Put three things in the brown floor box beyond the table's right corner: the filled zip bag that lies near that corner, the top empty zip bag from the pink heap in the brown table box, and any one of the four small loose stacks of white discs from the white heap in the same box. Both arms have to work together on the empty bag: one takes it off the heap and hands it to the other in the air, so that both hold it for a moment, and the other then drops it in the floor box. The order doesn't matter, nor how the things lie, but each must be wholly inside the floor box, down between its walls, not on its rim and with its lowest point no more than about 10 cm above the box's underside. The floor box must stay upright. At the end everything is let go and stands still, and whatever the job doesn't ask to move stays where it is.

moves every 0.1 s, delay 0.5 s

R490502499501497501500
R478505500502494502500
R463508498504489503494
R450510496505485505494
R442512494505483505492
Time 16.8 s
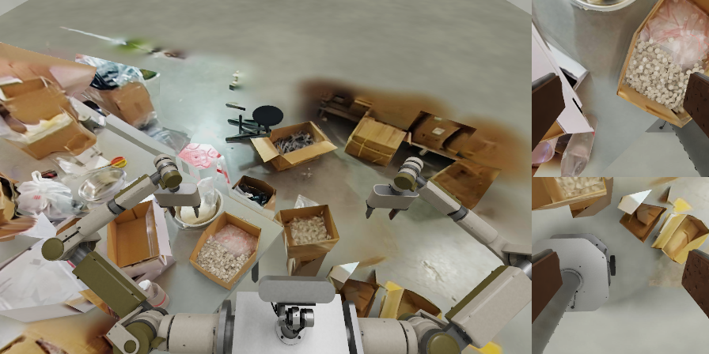C550 R618724388501600502600499496084 L427725387501600502600499500084

R438514494506482505494
R436514493506481506493
R436514493506481506495
R436514493506481505493
R436514493505481505494
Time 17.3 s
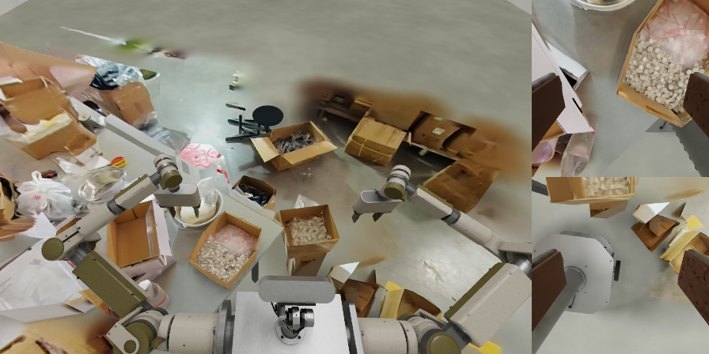C550 R597728386493599509598505517073 L427725387501600502600499500084

R435514493505481506493
R434514492506481506495
R435514492506481505493
R435514491505481506494
R434515491505481506493
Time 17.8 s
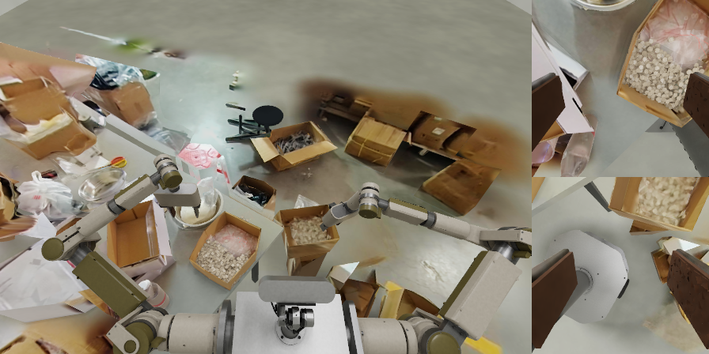C550 R563736382479597514585511551061 L427725387501600502600499500084

R436516491506481505495
R436517489505483505494
R438518489504485505495
R441521488504486504500
R442523487504487504500
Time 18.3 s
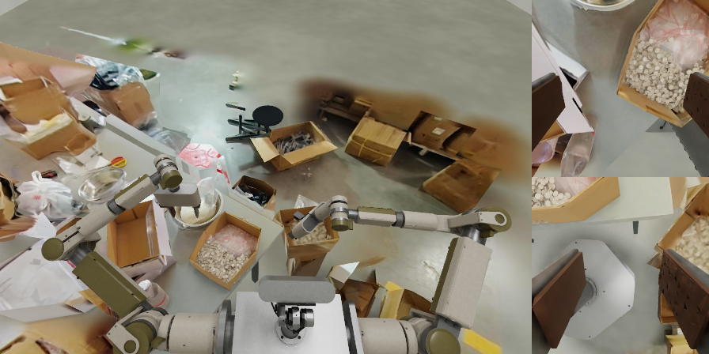C550 R529743378464592514560512579046 L427725387501600502600499500084

R444524486502490504495
R447525486502492503495
R450527486502493502500
R451528484501494502500
R454529484500495502500
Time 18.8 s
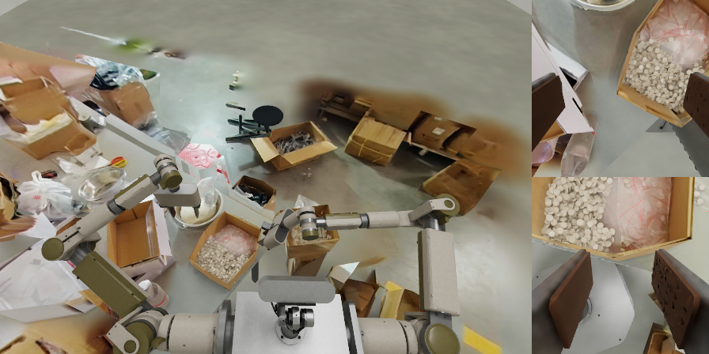C550 R497753374453587511535507593040 L427725387501600502600499500084

R455530484500497501500
R458529484
R460529483
R470523487
R478516489
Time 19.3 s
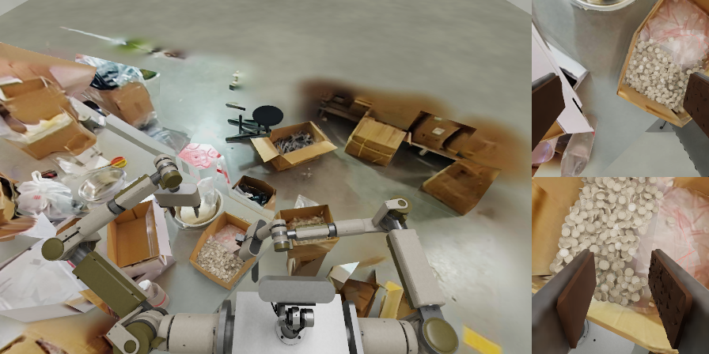C550 R472768368449586508524505597036 L427725387501600502600499500084

R487508494
R494502497
R497499499
R497499499
R497499500
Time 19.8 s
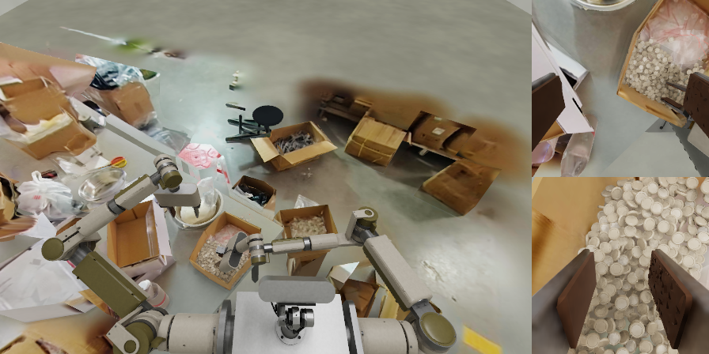C550 R455780363448585508523506597036 L427725387501600502600499500084

R498499500
R498500500
R497500500
R497499500
R497499500
R497500500
R497500499
R497499499
R497499500
R498499500
R498499500
R497500500
R497500500
R497499499
R497499500
R497499500
R497500500
R497500500
R498499499
R497499500
R497508500
R498517499
R498518498
R498516499
R497512499
R497508499
R497503499500499501495
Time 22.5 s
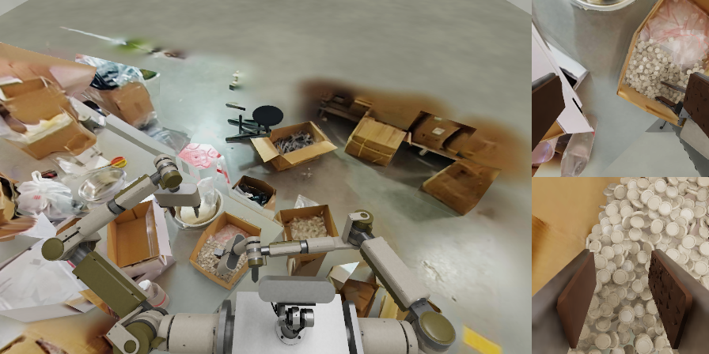C550 R454784362448585507523505597036 L427725387501600502600499500084

R498501499500499501495
R498500500500500501490
R497499500500500500490
R497499500501499500490
R497499500501499501490
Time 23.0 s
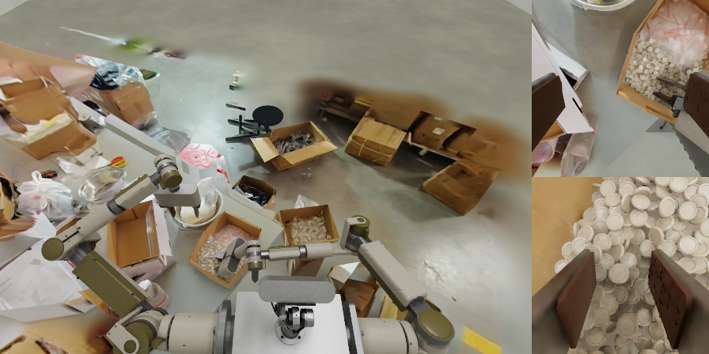C550 R454790362448585507522506597032 L427725387501600502600499500084

R497500499500500501492
R497500499500500501493
R497499500500500500494
R498499500500500500495
R497499500501499501495
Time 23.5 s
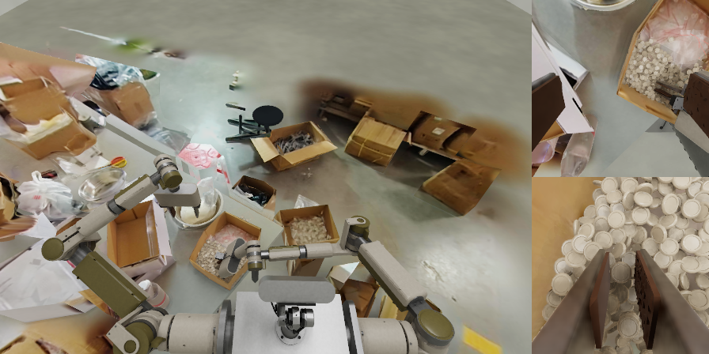C550 R454790362448585507522506597013 L427725387501600502600499500084

R497499500500499501505
R497499500
R498499500
R497500500
R497500500
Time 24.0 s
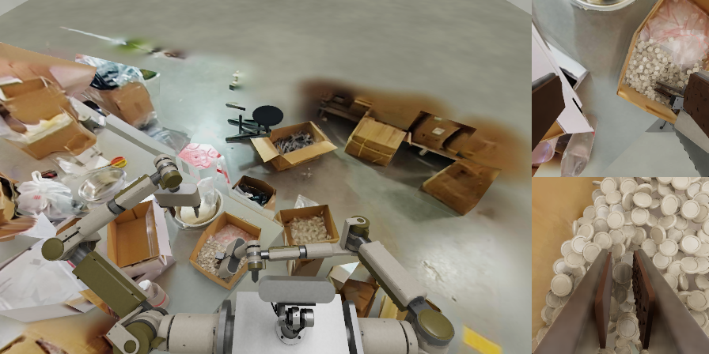C550 R454790362448585507522506597013 L427725387501600502600499500084

R497499499
R497499500
R498499500
R498500500
hold
R498499499
R498499500
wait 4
R501489500
R503479501
R506463503
R509451504
R520449513501503500500
R530450521501506499500
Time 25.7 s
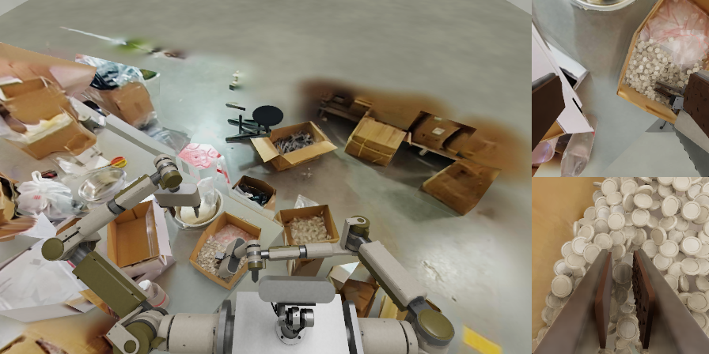C550 R454789361448585506522506597013 L427725387501600502600499500084

R541468531501509499500
R549485538501512499500
R553497541500513499500
R554502540499513499500
R554504539499513498500
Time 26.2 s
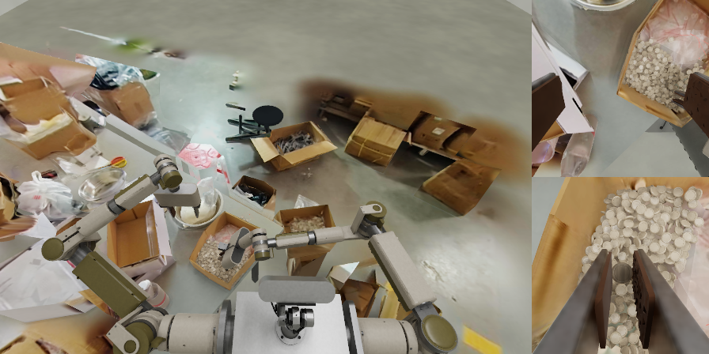C550 R463766365449586508526507596013 L427725387501600502600499500084

R554504541499513498500
R553504540499513499500
R553504539499513499500
R553504539499513499500
R554504540499514499500
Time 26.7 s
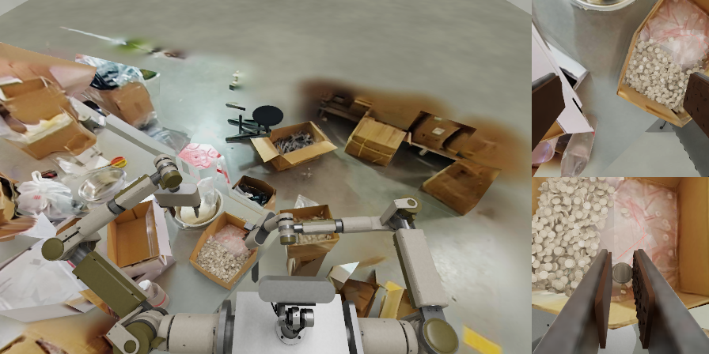C550 R491763385454587519548506588013 L427725387501600502600499500084

R555505539499514499500
R554505539499513499500
R553505539499513498500 L507504506500503500500
R553506538499513498500 L514507511500507500500
R552513538499514499500 L525513519500512500500
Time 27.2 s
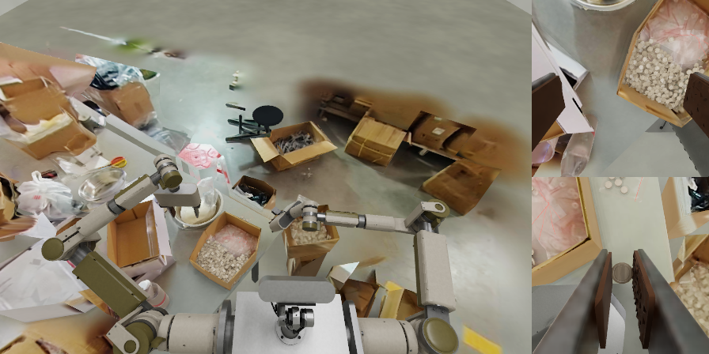C550 R520765406462588528568506573013 L427725387501600502600499500084

R550519537499514499500 L534517527500516501500
R545529533499514499500 L539520530499518501500
R541537531499514498500 L542522532499519501500
R532547525499512498500 L543522532499520501500
R525553521499511499500 L544522532499520501500
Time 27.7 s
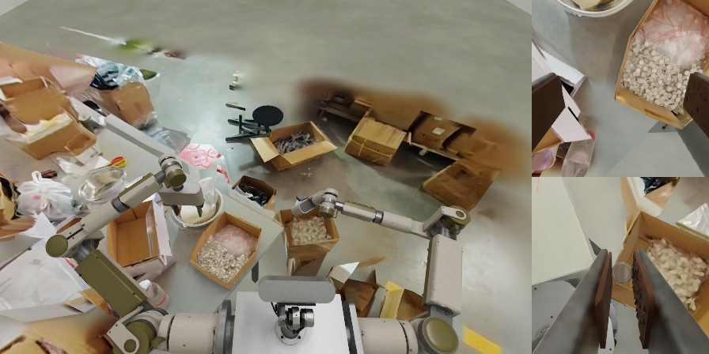C550 R548769426472590535584505554013 L433728392502600502599499489084

R516558514499510499500 L544523532499519501500
R510560510499509498500 L543524531499519500500
R505562506499507498500 L543529529500519500500
R501563504499507499500 L540533528500519501500
R501562503499507499500 L533541521499517501500
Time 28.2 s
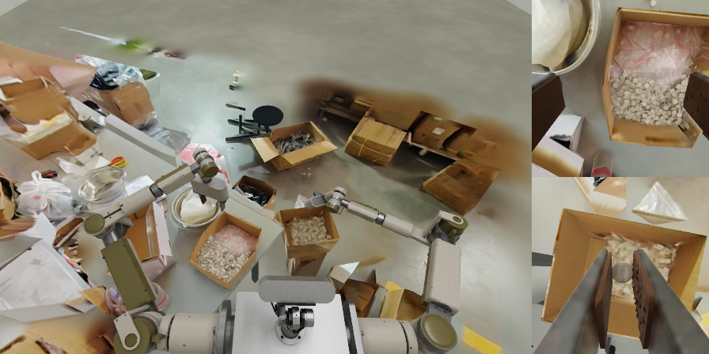C550 R570790442484591539595503531013 L455739410501600501589500454084

R501562503499507499500 L527548515499514500500
R501559503500506499500 L518551509499510500500
R499556502500504499500 L511553503500507501500
R499546500 L505550500500504501500
R498537499499501500500 L502547499499502500500
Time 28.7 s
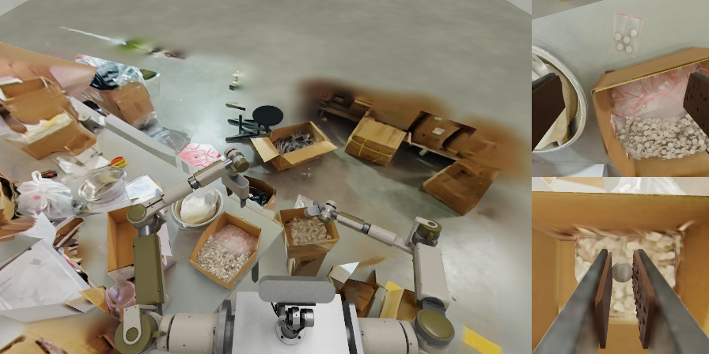C550 R573822447493591540599501516013 L477755426500600501567500426084

R499529498 L501534499
R499523498 L500524499
R499512499 L500512500
R499503499 L500504499
hold
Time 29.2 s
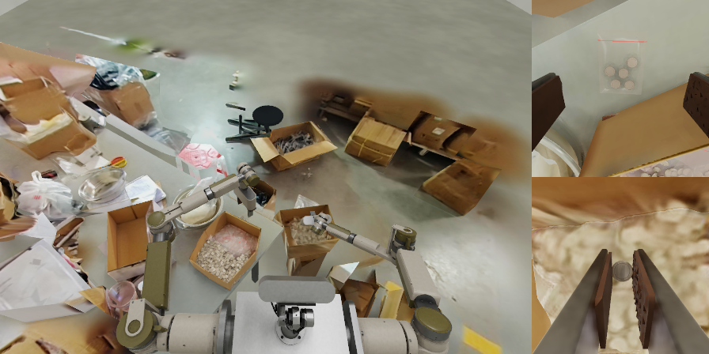C550 R574848449497591540600500509013 L482782429500600500557500418084

hold
hold
R499500500500500500528 L501508501500501500493
R500500500500500500528 L502516502500502500493
R500500500500500500510 L502520501500502500494
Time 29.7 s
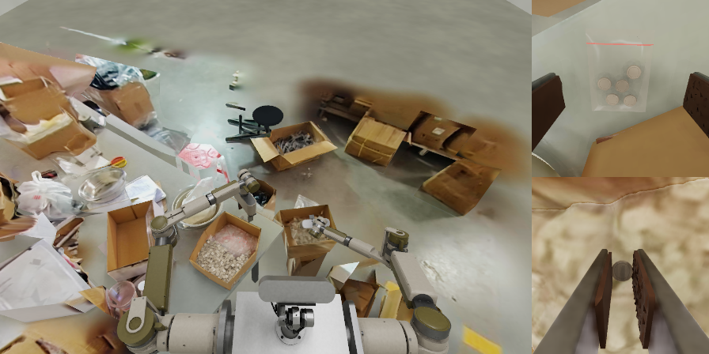C550 R574854448497592540600500509013 L482789428500600500557500418084

L501522500500501500495
L500517499
L500511499
L500505500
hold
hold
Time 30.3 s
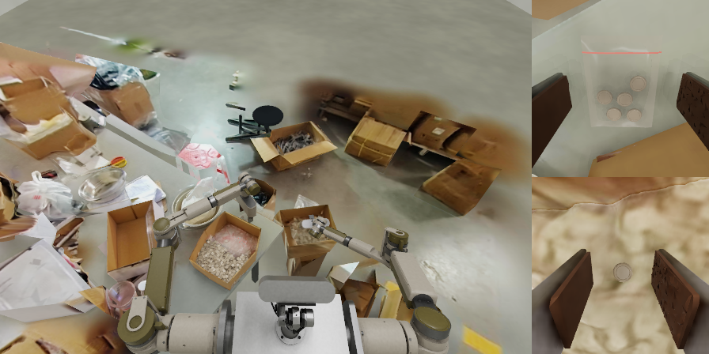C550 R574854448497592540600500509040 L482796429500600500555500417073

hold
R500494499 L500500500500500500495
R500487499 L500500500500500500495
R500479498 L500500500500500500493
R500471497 L500500500500500500493
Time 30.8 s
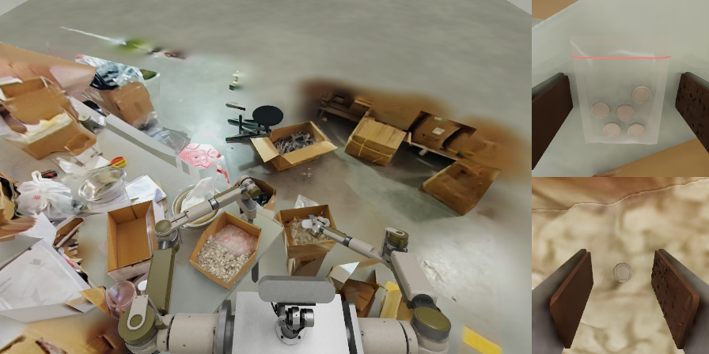C550 R574854448497592540600500509040 L482799429500600500555500417073

R499463496 L500500500500500500493
R500458495499500502500 L500500500500500500493
R499456493498500504500 L500500500500500500493
R499456492497500505500 L500500500500500500493
R497457490495499507500 L500500500500500500493
R496457488494499509500 L500500500500500500493
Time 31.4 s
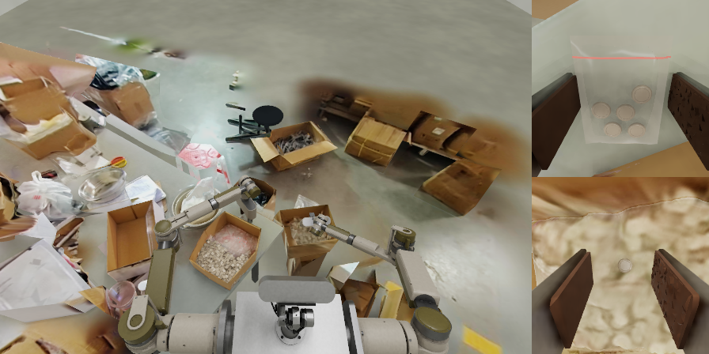C550 R573842446496592540600500509040 L482799429500600500555500417058

R497457487493499509500 L500500500500500500495
R497457487493499509500 L500500500500500500507
R496457487493500510500 L500489500
R496457486493500510500 L500478500
R496457487494499509500 L504462499502502496500
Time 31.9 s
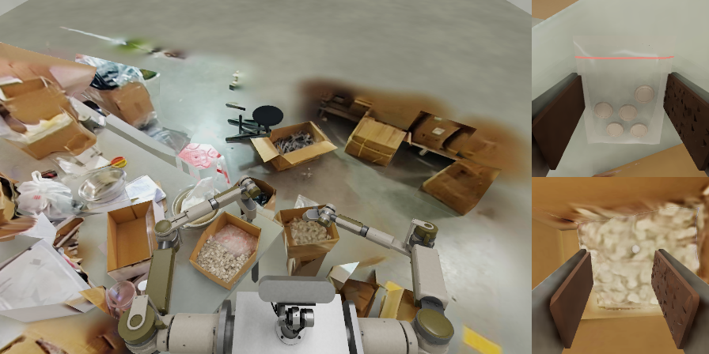C550 R571822441486593533599511510040 L482799429500600500555500417055

R495457487493499509500 L509450496503505492500
R495457486493499510500 L513446494504507487500
R494458486494499509500 L517447492506509484500
R490460485493500509500 L522461489506510483500
R487462485494499508500 L525475489506509483500
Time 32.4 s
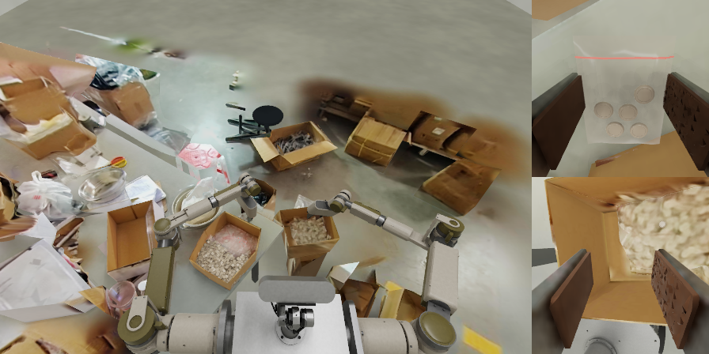C550 R567797431467593518594532508040 L484790428503600501553499415055

R484466486495499507500 L529490487505509483500
R479468485496500506500 L532499487505510483500
R475472484497500505495 L532502486505510483500
R473476485497499504495 L533502485506509482500
R471480486498499502500 L532503485505509483500
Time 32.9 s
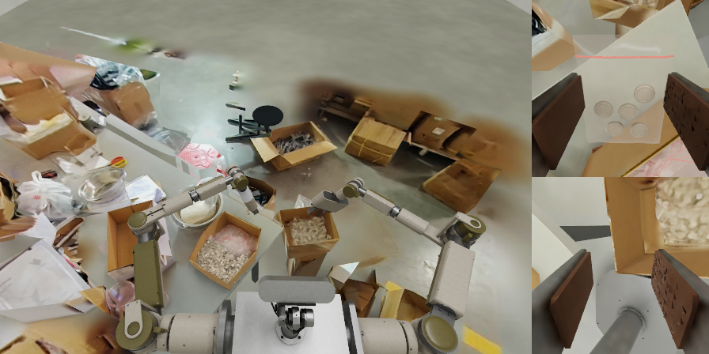C550 R562775422451587505587549504040 L496767423533594507538494408055

R469483487499499502500 L533503485505510483500
R471487488 L533503486505509484500
R473490490 L529504487504508485500
R480494492 L522503490503506489500
R486496494 L515502492502504493500
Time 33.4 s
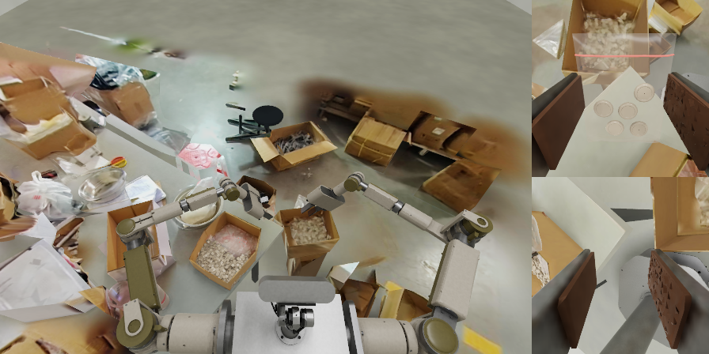C550 R551763415444583499583556502035 L513766417561578508519495402055

R493498497 L507501497501502496500
R498499499
hold
hold
hold
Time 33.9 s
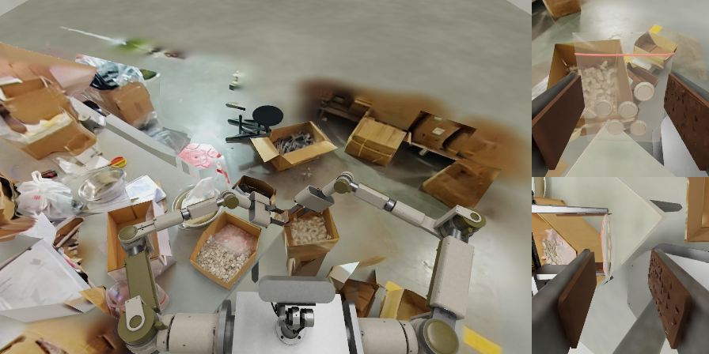C550 R537757410443582498582557502035 L528767410581558502502501400056

R496506500
R492512500
R488517499500500500492
R485521499500500500492
R487518499499500500495
R491514498
R495508499500500500475
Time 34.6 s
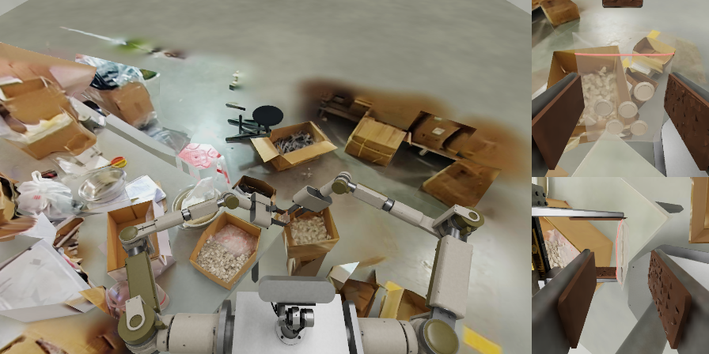C550 R535758409443582498582557503035 L528767410582557502502500400056

R499502499500500500476
R500500500500500500494
R500500500500500500495
R500500500500500500495
hold
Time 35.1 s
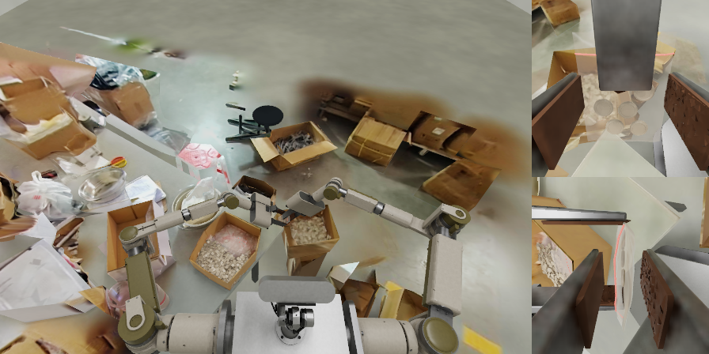C550 R529766409443582498582557502007 L528767410582557502502500400056

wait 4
L500500500500500500517
L500500500500500500517
L500500500500500500506
hold
hold
hold
R509503505500501499494 L492494500
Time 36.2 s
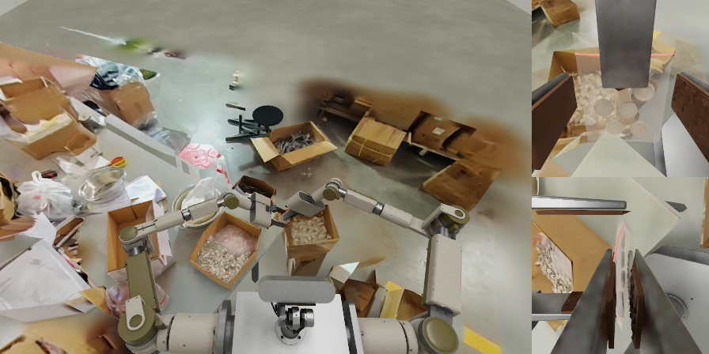C550 R529766409443582498582557502006 L528767410582557502502500400072

R518505510 L484489499
R531509518500502499494 L471484498500499503500
R542512525500504498494 L460480496499498506500
R547515528500505497494 L458486491498497512500
R549517529500505497494 L460494487498496517500
R545528527500506497494 L466497486499496518500
R540537525501507496494 L469500486498496518500
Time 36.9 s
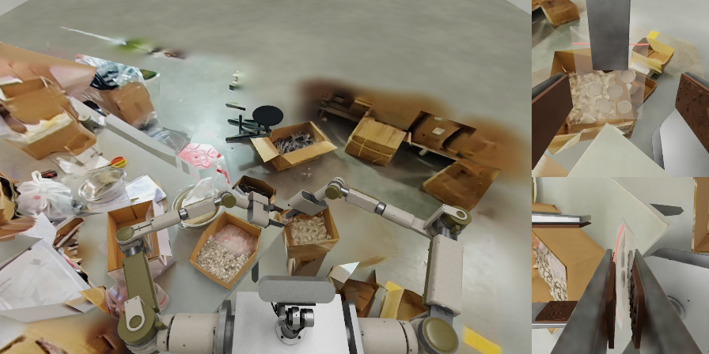C550 R536768414443582499582557501006 L522763408581558501502499400073

R528548518501506496494 L471501485498496518500
R517555513501506496494 L471500485498496518500
R508560507501507496494 L471500484498497518500
R501562504502507496494 L471501485498497518500
R499562503502506496494 L471501485497496518500
